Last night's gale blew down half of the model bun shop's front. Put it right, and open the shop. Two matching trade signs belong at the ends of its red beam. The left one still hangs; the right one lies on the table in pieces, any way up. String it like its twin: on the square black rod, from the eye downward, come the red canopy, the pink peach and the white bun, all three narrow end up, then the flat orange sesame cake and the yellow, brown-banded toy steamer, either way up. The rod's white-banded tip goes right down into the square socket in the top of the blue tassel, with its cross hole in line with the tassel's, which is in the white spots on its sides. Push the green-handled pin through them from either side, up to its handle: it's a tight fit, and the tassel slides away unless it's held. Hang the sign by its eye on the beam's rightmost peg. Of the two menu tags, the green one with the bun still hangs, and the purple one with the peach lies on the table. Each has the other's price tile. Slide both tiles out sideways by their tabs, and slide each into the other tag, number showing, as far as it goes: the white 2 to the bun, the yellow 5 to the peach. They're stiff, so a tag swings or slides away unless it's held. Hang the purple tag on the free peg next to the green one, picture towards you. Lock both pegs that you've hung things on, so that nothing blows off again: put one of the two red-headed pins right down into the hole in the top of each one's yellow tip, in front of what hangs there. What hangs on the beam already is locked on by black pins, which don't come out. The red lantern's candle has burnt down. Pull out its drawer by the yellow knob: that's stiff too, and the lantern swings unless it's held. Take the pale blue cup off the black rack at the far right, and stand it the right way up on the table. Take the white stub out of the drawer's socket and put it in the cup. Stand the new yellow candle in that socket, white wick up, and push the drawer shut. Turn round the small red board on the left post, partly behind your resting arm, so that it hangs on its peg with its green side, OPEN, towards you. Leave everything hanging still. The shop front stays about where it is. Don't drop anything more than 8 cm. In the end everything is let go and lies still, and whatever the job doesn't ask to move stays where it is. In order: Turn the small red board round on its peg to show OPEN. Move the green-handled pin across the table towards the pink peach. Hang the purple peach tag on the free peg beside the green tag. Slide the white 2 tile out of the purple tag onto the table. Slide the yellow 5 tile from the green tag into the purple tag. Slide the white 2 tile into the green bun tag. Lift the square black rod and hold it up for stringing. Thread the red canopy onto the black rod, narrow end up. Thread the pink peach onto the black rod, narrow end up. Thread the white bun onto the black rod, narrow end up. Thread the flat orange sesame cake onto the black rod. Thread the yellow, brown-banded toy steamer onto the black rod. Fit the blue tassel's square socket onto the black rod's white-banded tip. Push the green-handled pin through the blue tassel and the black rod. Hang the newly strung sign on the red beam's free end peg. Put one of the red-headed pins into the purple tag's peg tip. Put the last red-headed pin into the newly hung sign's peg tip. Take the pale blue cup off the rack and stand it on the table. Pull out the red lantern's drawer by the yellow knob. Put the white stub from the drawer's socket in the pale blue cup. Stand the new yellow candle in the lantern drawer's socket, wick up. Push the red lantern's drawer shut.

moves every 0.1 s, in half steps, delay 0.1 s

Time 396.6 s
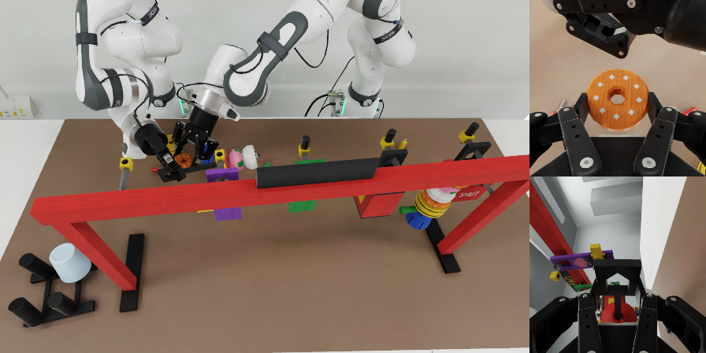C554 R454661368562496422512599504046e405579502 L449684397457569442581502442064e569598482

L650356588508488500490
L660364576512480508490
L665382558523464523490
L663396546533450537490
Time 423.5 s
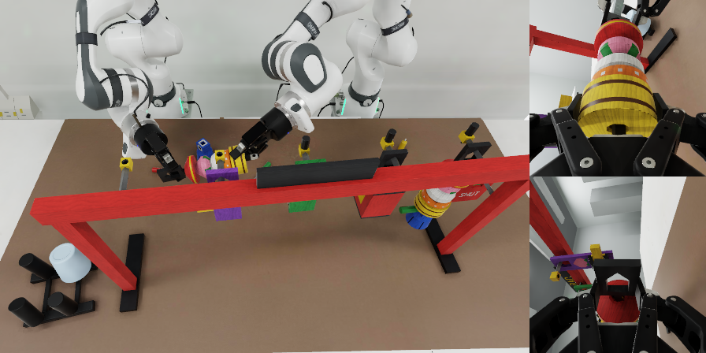C554 R454661368562496422512599504046e405579502 L485658375426529439496408460072e587586492

hold
L502498500500500500516
L502498500500500500516
L502498500500500500516
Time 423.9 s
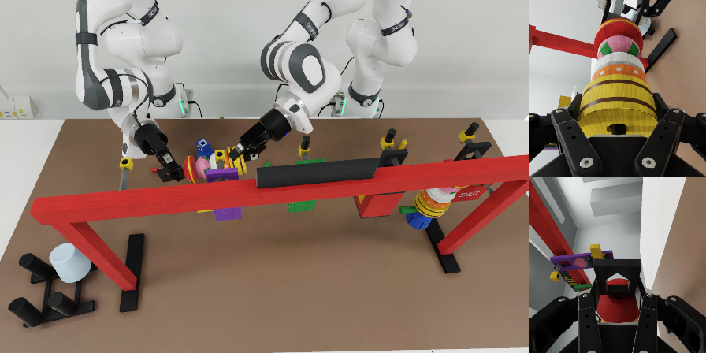C554 R454661368562496422512599504046e405579502 L485658375426530439496408460076e587586491

L502498500500500500512
L508500504
L514500508
L530494521
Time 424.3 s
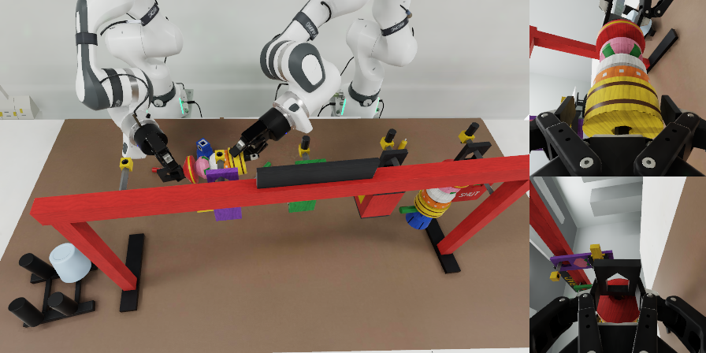C554 R454661368562496422512599504046e405579502 L484658375426529439496408460088e587586491

L543488533
L553478549496506496500
L560468567492510492500
L548460581478528479500
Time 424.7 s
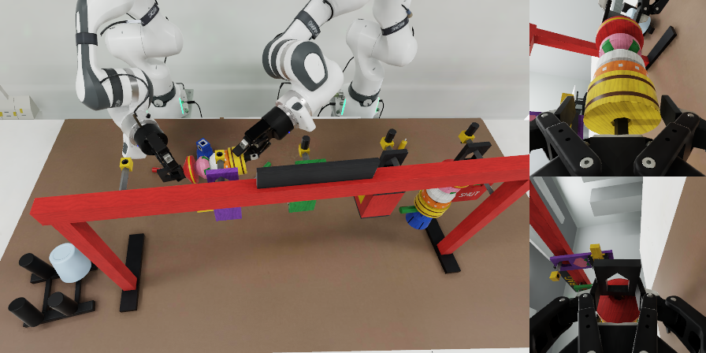C554 R454661369562496422512599504046e405579502 L487657376427530439495408461088e589585493

L532458593471540469500
L504472600455560457493
L481486604445574449493
L463516607437586446493
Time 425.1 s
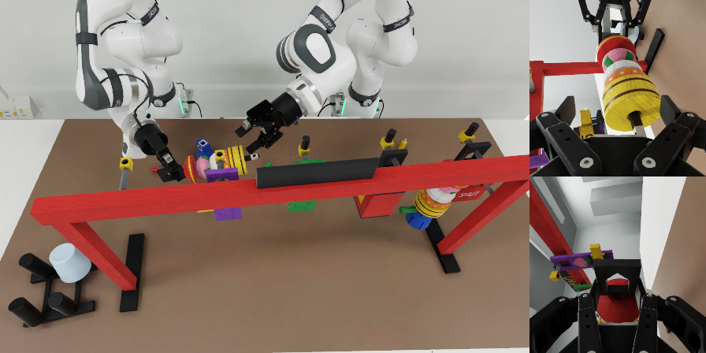C554 R454661369562496422512599504046e405579502 L489651384421534448470406483085e594582500

L457540607433592446500
L455566607429598452500
L455582605425600458500
L456604601423602466500
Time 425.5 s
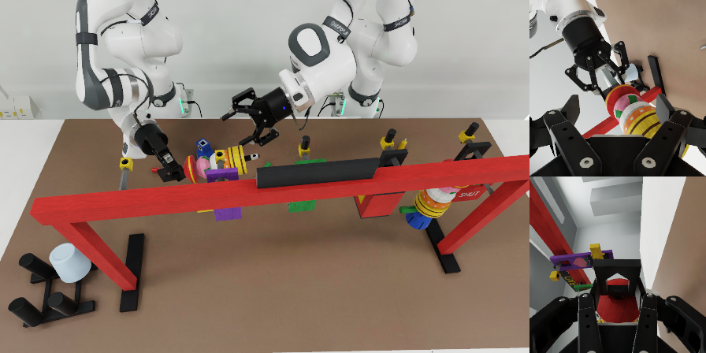C554 R454661369562496422512599504046e405579502 L481654397414542472450421535081e594582501

L456622593423604472500
L454642587422606480500
L452654581424608486500
L452664573428604494500
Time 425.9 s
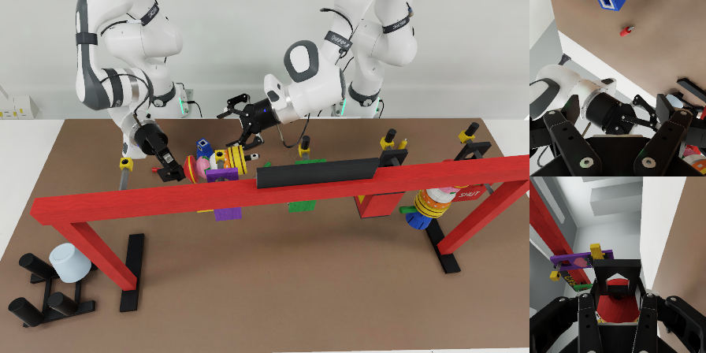C554 R454661369562496422512599504046e405579502 L474670410412548499473453584081e590584496

L450672567434602500500
L457666559444590505500
L461656553454578507500
L469622541468558505500
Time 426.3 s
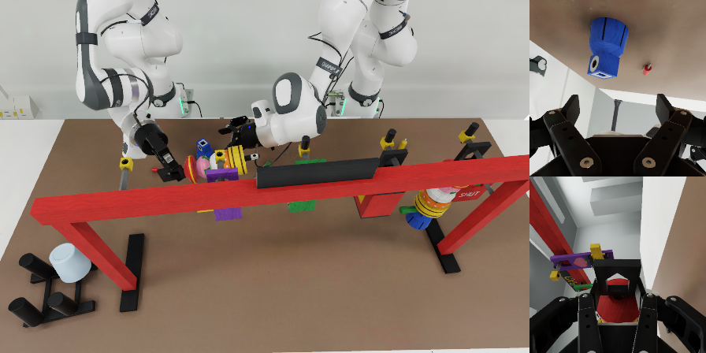C554 R454661369562496422512599504046e405579502 L467693419417552522518488598081e580592483

L479590536480544504500
L489550528490528502500e483530466
L499524522496520500500
L506508520500512498500
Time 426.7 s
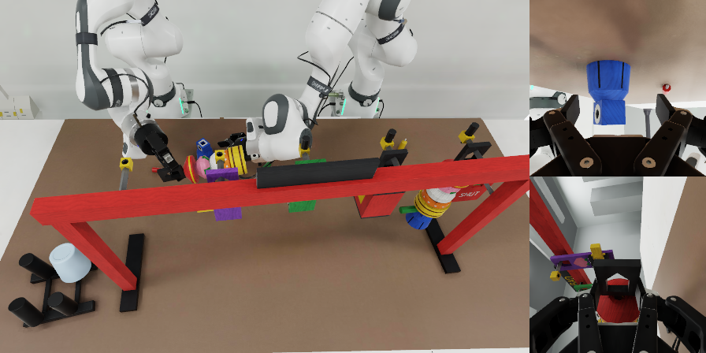C554 R454661368562496422512599504046e405579502 L463706422421553530537501593081e574599475

L512506516502508498500
L514508516504508496500
L514510518504508496500
L512508516504506498500
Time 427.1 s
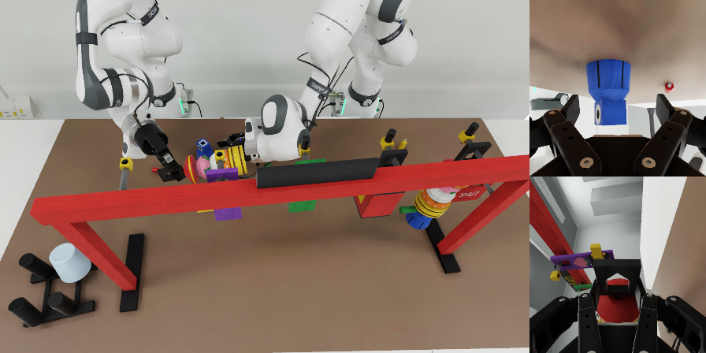C554 R454661368562496422512599504046e405579502 L463706423422553532540503592081e574599474

L510506512506504498500
L508506510
L506504508
L502502504
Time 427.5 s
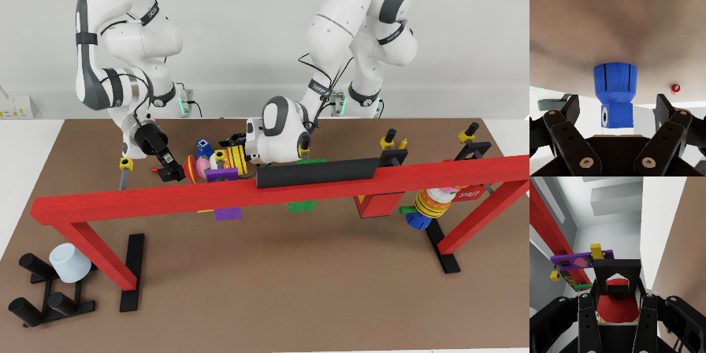C554 R454661368562496422512599504046e405579502 L464707424423553535542501591081e574600474

hold
hold
hold
hold
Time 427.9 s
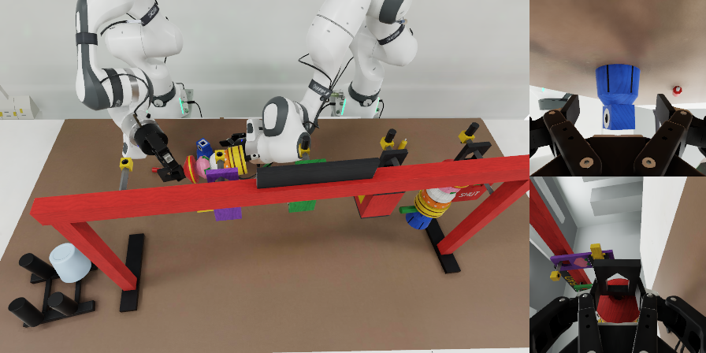C554 R454661368562496422512599504046e405579502 L464707424423553535541500591081e574600474

hold
L492504504
L484510508
L468522515
L454532519
L446538515
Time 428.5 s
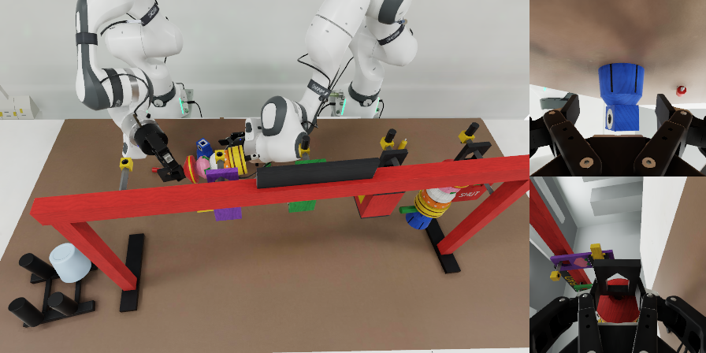C554 R454661368562496422512599504046e405579502 L463708427423553536542499591081e574600474

L442536509
L448528499496494502500
L458520491496492502500
L468516485496492502500
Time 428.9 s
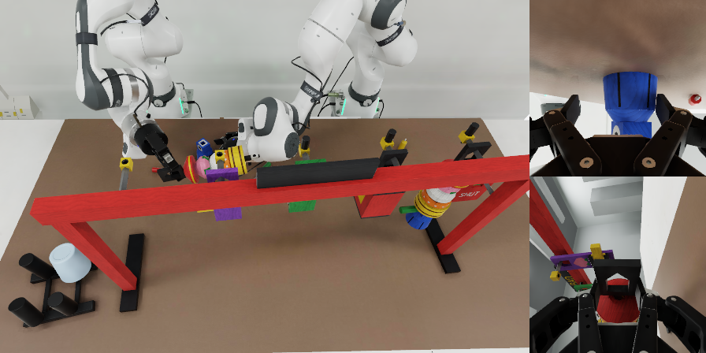C554 R454661368562496422512599504046e405579502 L458712431424554538544498590081e571602473

L476512483496494502500
L478510483496494502500
L480508484496494502500
L480506484496494502500
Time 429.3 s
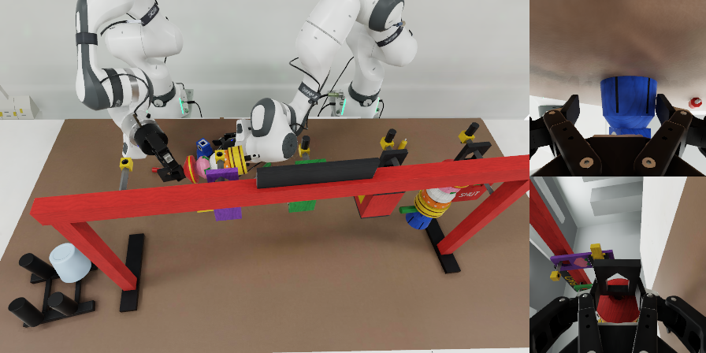C554 R454661368562496422512599504046e405579502 L457714431424554537543498590081e570603472

L480506484496494502500
L480506486496494502460
L482506488498494502460
L488506494498498502460
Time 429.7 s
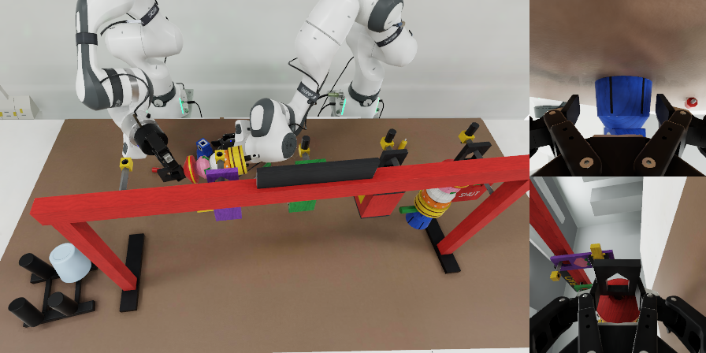C554 R454661368562496422512599504046e405579502 L455714430424554536542499591072e569604472

L494504496498500502460
L500504496498500502460
L502504496498500502460
L504494498498500500460
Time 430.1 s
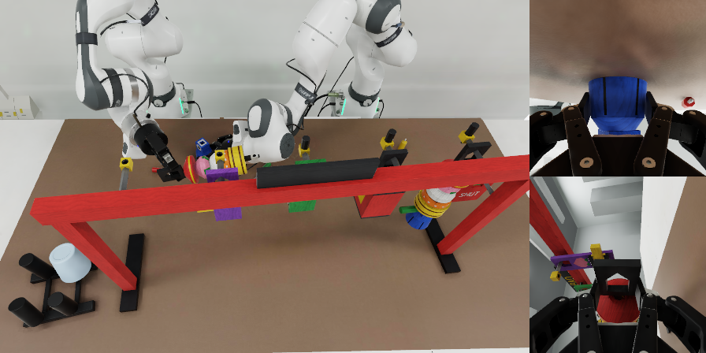C554 R454661368562496422512599504046e405579502 L454714429423553535541500591057e568605472

L506482498
L508466498496500498490
L512448496494498494490
L524432493484490484490
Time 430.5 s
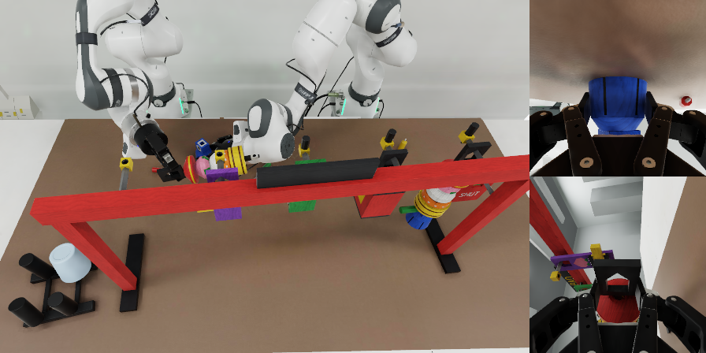C554 R454661368562496422512599504046e405579502 L453714428423554534540501592057e568604473

L536418491477484471490
L560412485463474453490
L584410486455466441490
L602412482455462439490
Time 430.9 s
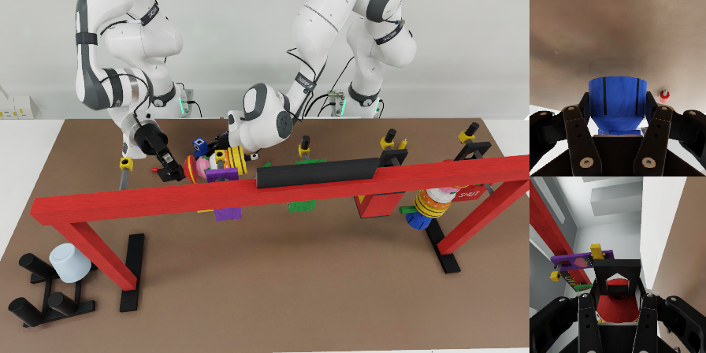C554 R454661368562496422512599504046e405579502 L455707422429568518533509594057e570599479

L592426492467468455490
L594436490473470459490
L586454488479474467490
L597448474479468463490
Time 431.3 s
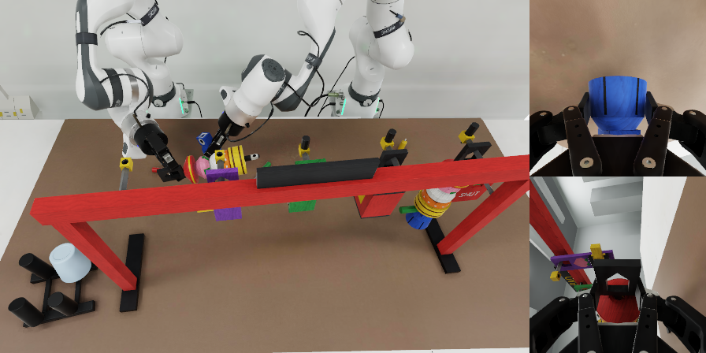C554 R454661368562496422512599504046e405579502 L464698417448585493522521595057e574591491

L587450480483472472490
L599436474481464470490
L588444486487470476490
L611432477481460476490
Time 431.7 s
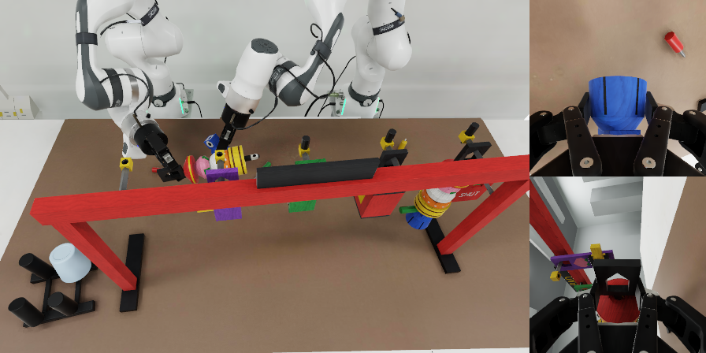C554 R454661368562496422512599504046e405579502 L475691409467591474510531595057e578588496

L594444486484470482490
L617430473476458479490
L627424467464452481490
L609436477468460485490
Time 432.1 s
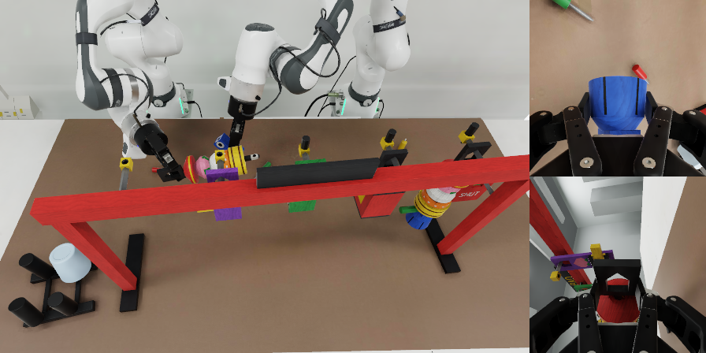C554 R454661368562496422512599504046e405579502 L485684403481590460500541591057e583585498

L613428473458456487490
L615430471446452485490
L623424463430446482490
L615422467420446480490
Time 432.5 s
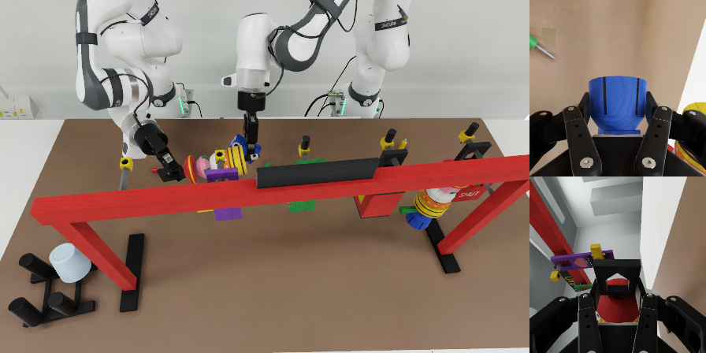C554 R454661368562496422512599504046e405579502 L498675395500578437486562577057e588583500

L605422469417448478490
L595424470415450474490
L585428468413452470490
L575436462411454464490
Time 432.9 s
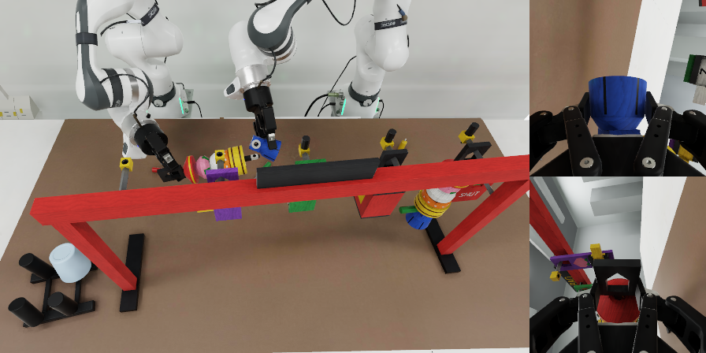C554 R454661368562496422512599504046e405579502 L513666391529546416481589543057e586584502

L563438458411454460490
L549438455411456458490
L537438457413458456490
L517444458425466462490
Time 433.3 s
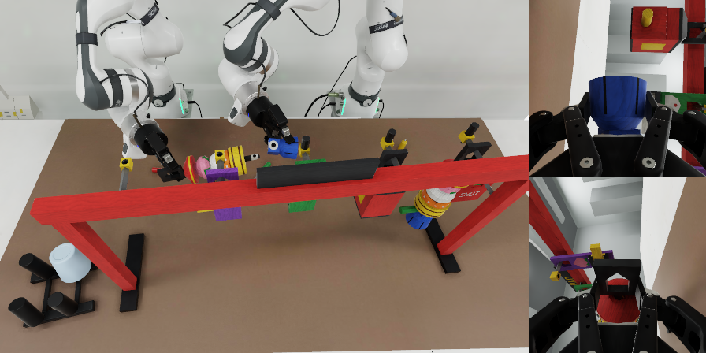C554 R454661368562496422512599504046e405579502 L525659387555504416497600503057e571591499

L501450462435472468490e389598451
L479456469450484479490e419580460
L469462475464490487490
L470466481476496495490
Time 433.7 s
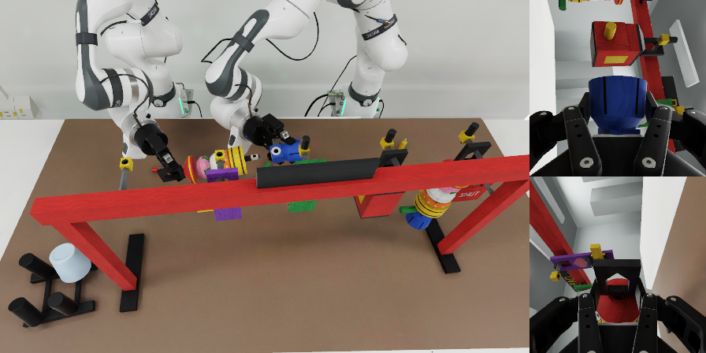C554 R454661368562496422512599504046e405579502 L525656383564473428516596478057e555603494

L476466485482500500490
L488466488486500500490
L496468492488500500490
L502470492490500500490
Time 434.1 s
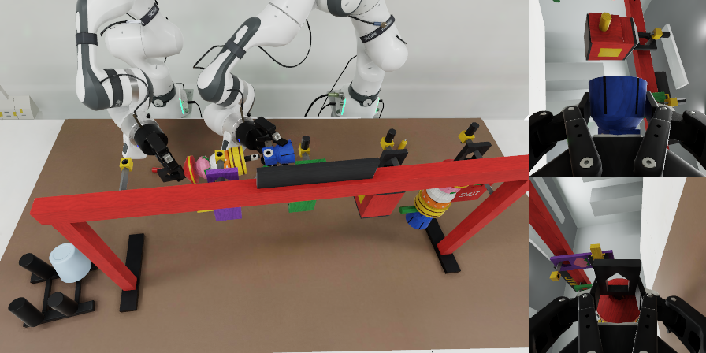C554 R454661368562496422512599504046e405579502 L521656381564469430517595473057e550608493

L506472494490500498490
L506474494490500498490
L506474494490500498490
L506478494492500498490
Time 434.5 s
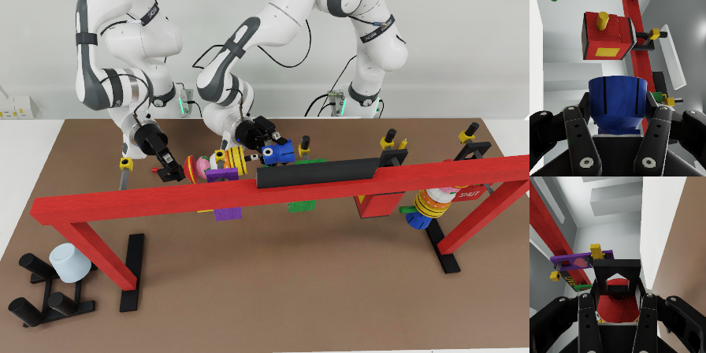C554 R454661368562496422512599504046e405579502 L521655381564468430517594472057e550608492

L504486496
L502492498
hold
hold
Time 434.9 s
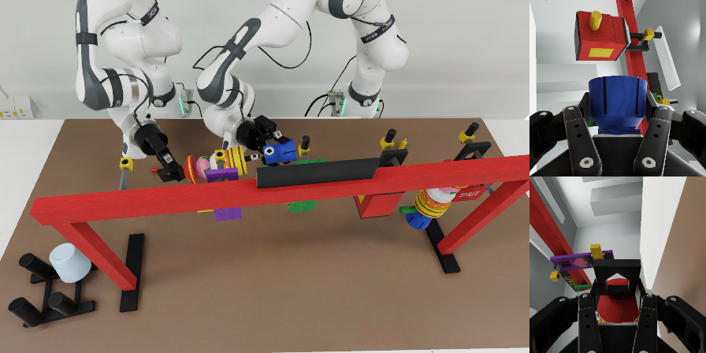C554 R454661368562496422512599504046e405579502 L522652380564465432519593470057e551608491

hold
hold
hold
hold
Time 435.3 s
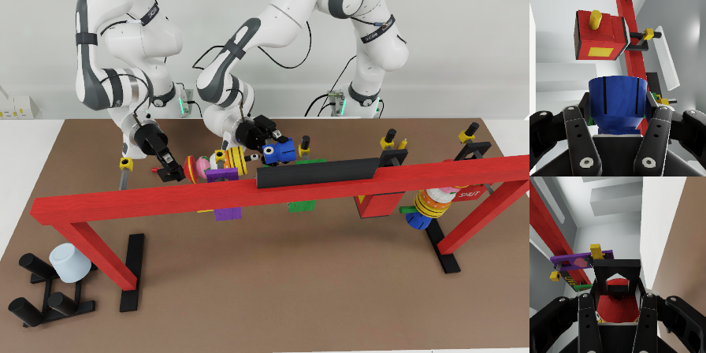C554 R454661368562496422512599504046e405579502 L521652380564465431518593469057e551608491

L498500500
L496500500
L490500500500498498490
L486500500
L482502500498498496490
L480504498
L480506498
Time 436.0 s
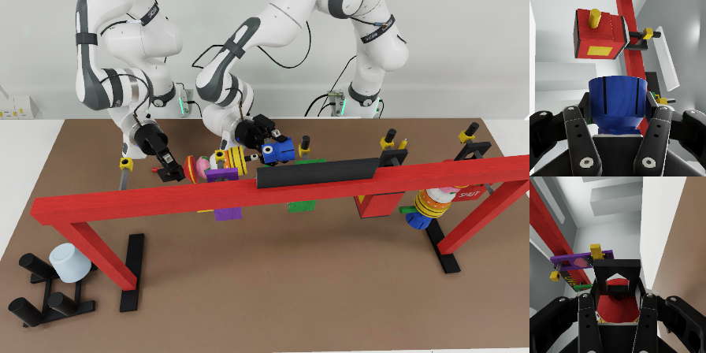C554 R454661368562496422512599504046e405579502 L520652380564465431517593469057e550608491

L478506495
L478506495
L478504497
L480504498502498494490
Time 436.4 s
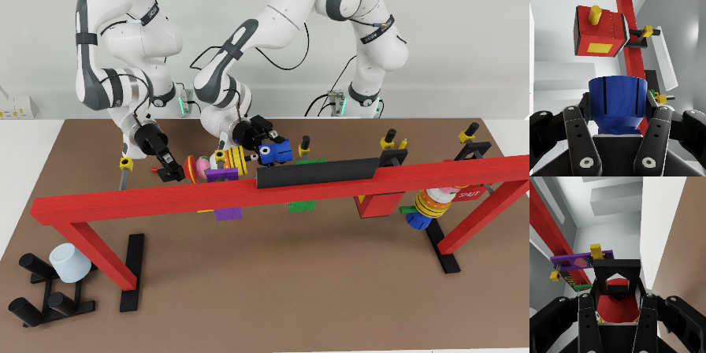C554 R454661368562496422512599504046e405579502 L519652380564465432517593468057e549610491

L482504498502498494490
L484502498502496494490
L488502498502496494490
L488502498502496494490
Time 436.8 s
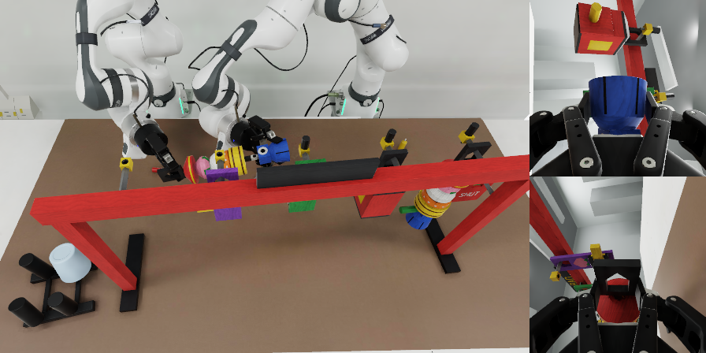C554 R454661368562496422512599504046e405579502 L517653380564465432517593467057e549611491

L490502498502496494490
L492502498502496494490
L492502500
L496502500
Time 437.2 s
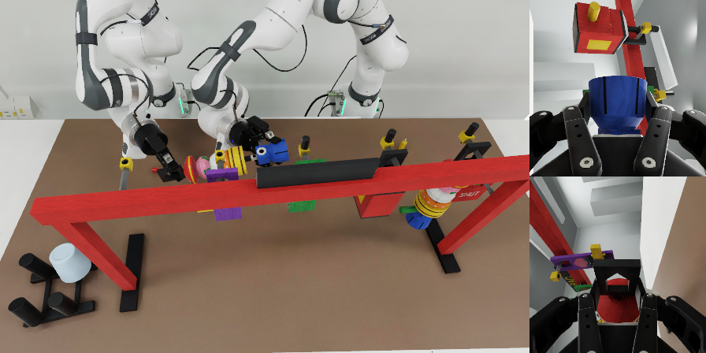C554 R454661368562496422512599504046e405579502 L516653380564464432519593468057e548612491

hold
hold
hold
hold
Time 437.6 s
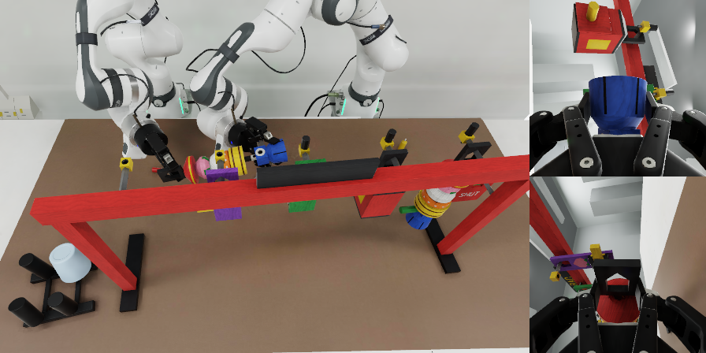C554 R454661368562496422512599504046e405579502 L516653379564463433520593469057e547613490

hold
L498500500
L494500500
L488500498
L482502496
L476504495
L472504495
R504500502 L474504495
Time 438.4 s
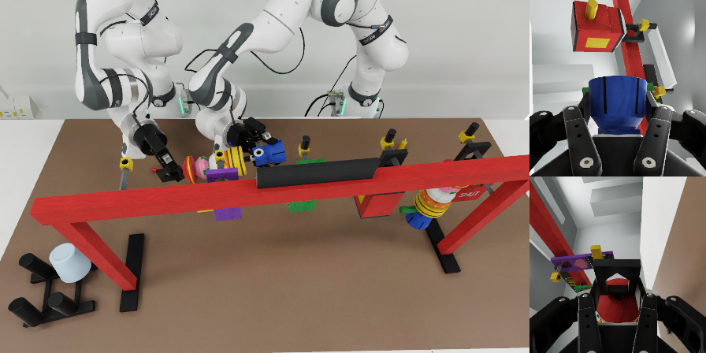C554 R453661368562496421512599504046e405579502 L515653379564463433521593469057e546614490

R504500502 L478504495
R504500502 L484504498
L490504498
L494502500
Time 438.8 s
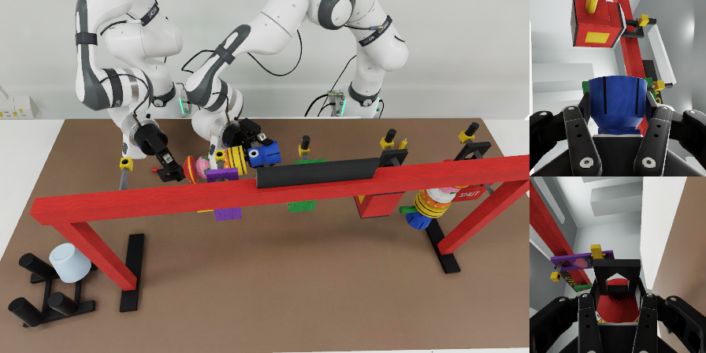C554 R454661368562496422512599504046e405579502 L512653378564463433521593468057e545616490

L494502500
L496502500
L496502500
L496502500
L496502500
L496502500
L496502498
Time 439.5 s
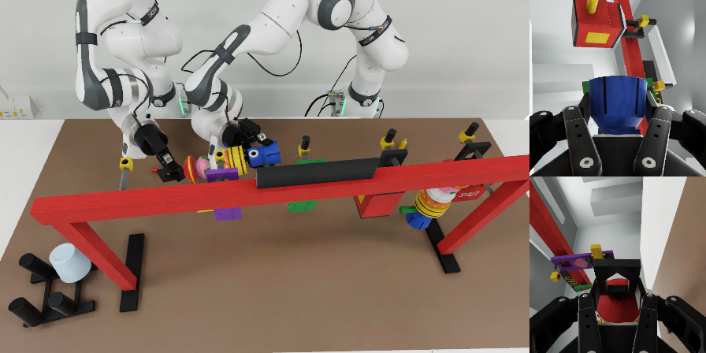C554 R454661368562496422512599504046e405579502 L512653378564463433520593468057e545616490

L496502498
L496502498
L496502500
L496502500502502500518
L496502500502502500518
L496502500502502500518
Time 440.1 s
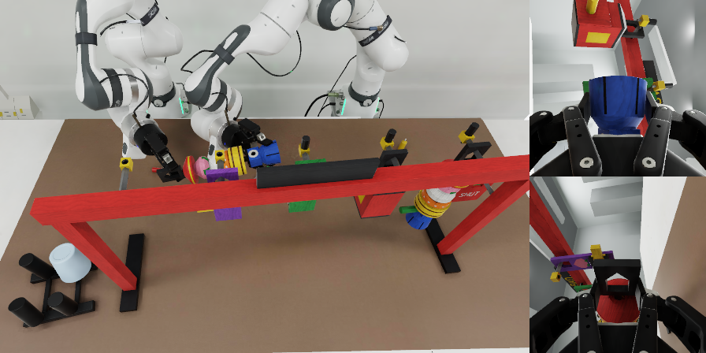C554 R454661368562496422512599504046e405579502 L512653378564463433520593469061e545616490

L498502500500502500513
R492498498 L502502504
R484496496 L506506508498498498500
R484496496 L496512518
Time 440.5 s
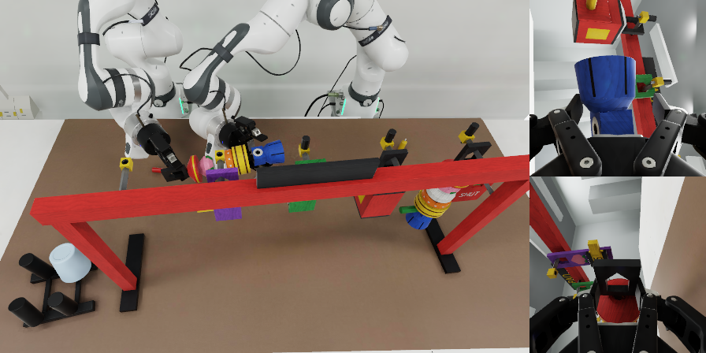C554 R456661369563496422511599505046e405579502 L510653379563464432519593469075e544616490

R484496496 L485516530
R486496496 L475524545502496498500
R490496498 L471530555506496496500
R496496500 L479540559524496491500
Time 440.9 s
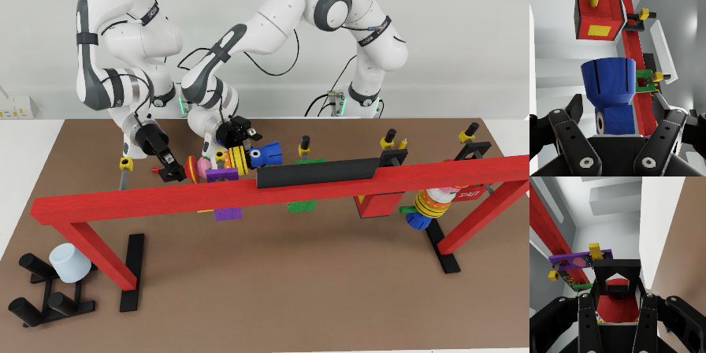C554 R454661368562496422511599504046e405579502 L506656382562464430520593470075e543617491

L491544558540498485500
R502498502 L509550552565502476466
R502498502 L527556547585510468466
R502498502 L543556547597518462467
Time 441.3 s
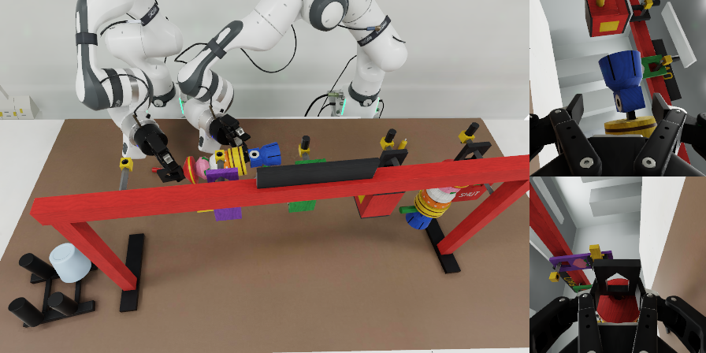C554 R454661368562496421512599504046e405579502 L499664389559473424529595489066e543616494

L557552551603526458483
L565552556603534454500
L569554560601540452500
L569558562595548450500
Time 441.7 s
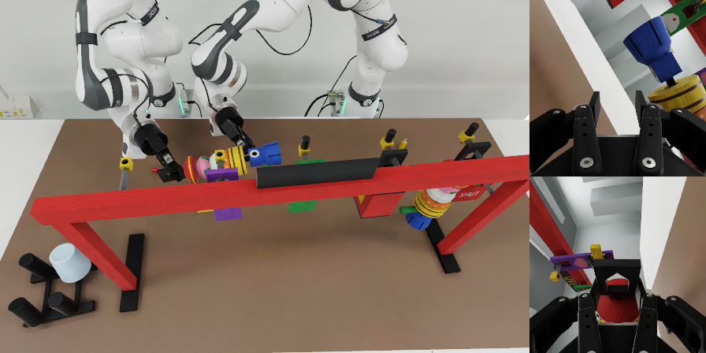C554 R454661368562496422512599504046e405579502 L499675394543507410556576533040e557600497

L568562564589554450500
L566564568583560450500
L566564570577566450500
L564564572571572452500
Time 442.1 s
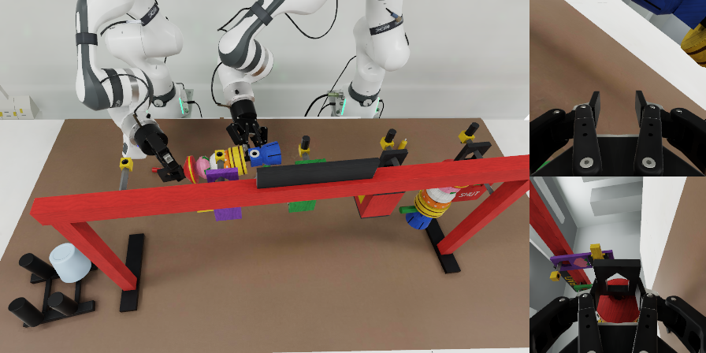C554 R454661368562496422512599504046e405579502 L501683399523535409581544538040e573589500

L562562572567578454500
L560562569561584457500
L558560569555588461500
L556560569549592467500
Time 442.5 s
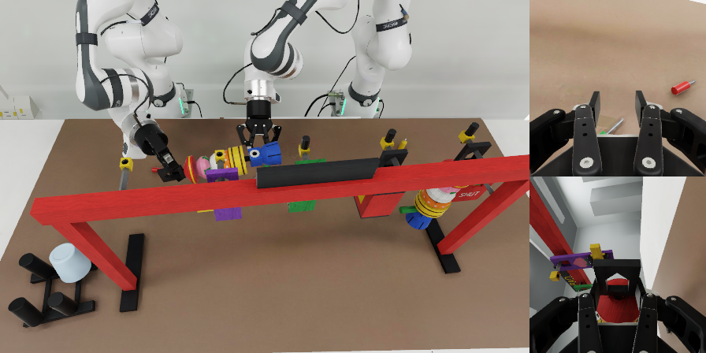C554 R454661368562496422512599504046e405579502 L503693406499562422599512508040e587584501

L554560571543596471500
L548556567535590477500
L544552565530582483500
L535540555522562489500
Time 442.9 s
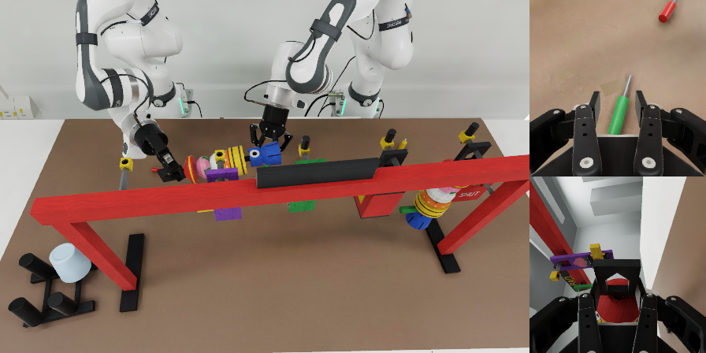C554 R454661368562496422512599504046e405579502 L508703414474580446589498454040e593583499

L527534549518546492500
L523526539512526496500
L519522532508510498500
L517516526506502500500
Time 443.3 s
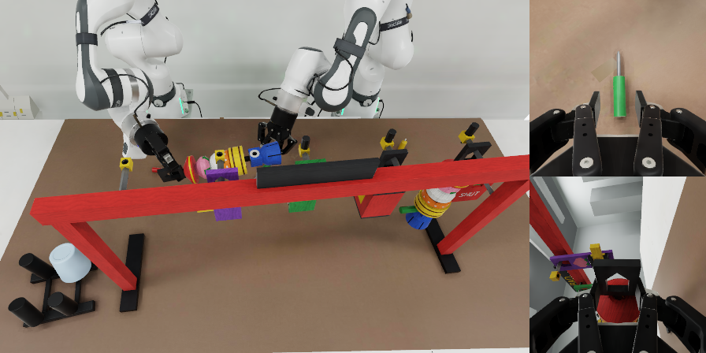C554 R454661368562496422512599504046e405579502 L509706417467584457577498437040e594583498

L515512522506498502500
L514510520506498502500
L516512520506496502500
L516510518506496502500
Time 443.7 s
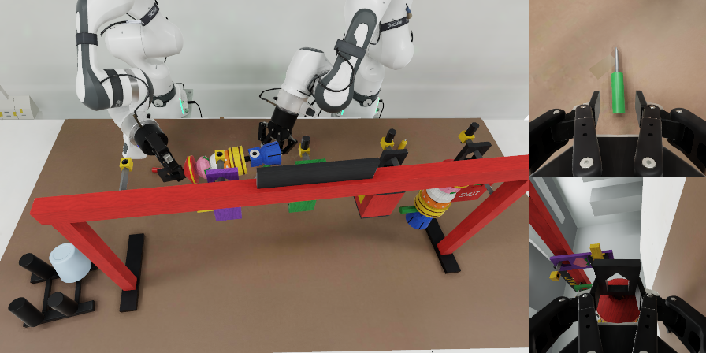C554 R454661368562496422512599504046e405579502 L509706418467584457577498436040e594583498

L512504514
L510498506
L506494502
L504492500
